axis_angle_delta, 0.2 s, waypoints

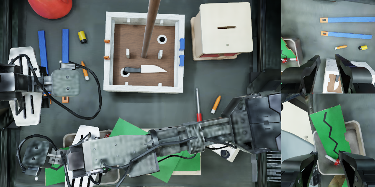R -167 137 176, -34 34 -88, 92 -9 -39, 39. L 24 219 202, 1 -4 -100, 100 9 0, 31. Camera -2 3 701, 3 -3 -100, 0 -100 3

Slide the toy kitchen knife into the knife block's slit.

right position: 1.7 -1.4 3.8; rotation: 0.02 0.31 -0.95 6.7; gripper: 4.0
left position: 1.4 -3.4 -0.3; rotation: -0.91 -0.23 -0.35 5.8; gripper: 3.0
